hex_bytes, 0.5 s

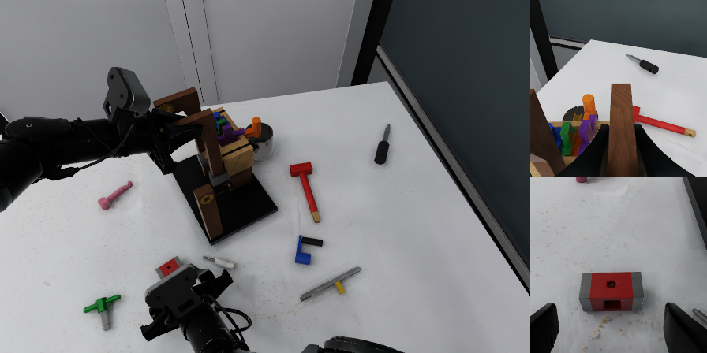R -166 608 193, -51 50 70, 81 0 59, 65. L -122 394 383, 80 34 49, 52 1 -85, 14. Camera 646, 0 81 58, 100 0 0

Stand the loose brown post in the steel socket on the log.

8008008008008008005E47FF806800800800800FFF
